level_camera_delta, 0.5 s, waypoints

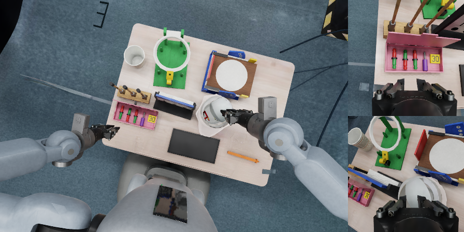R 188 893 60, -33 90 28, 94 30 13, 23. L -244 1010 -1, 31 93 19, 93 -26 -25, 26. Camera 1138, 0 100 5, 100 0 0

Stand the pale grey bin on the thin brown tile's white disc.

R447524477486466468501 L500500500500500500499
